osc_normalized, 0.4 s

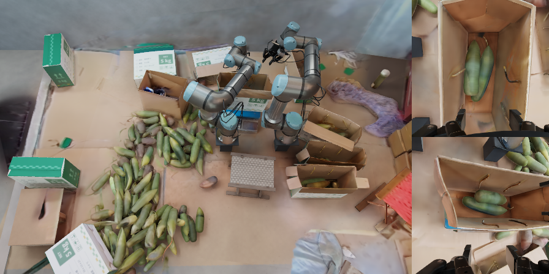R 434 -64 470, -11 40 -91, 7 92 39, 50. L 352 107 431, -4 -16 -99, 100 -2 -4, 61. Camera -949 364 2039, 45 0 -89, 0 -100 0

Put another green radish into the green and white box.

[0.000, 0.000, 0.000, 0.000, 0.000, 0.000, -0.14, 0.192, 0.666, 0.003, 0.003, 0.010, 0.455, -0.93]
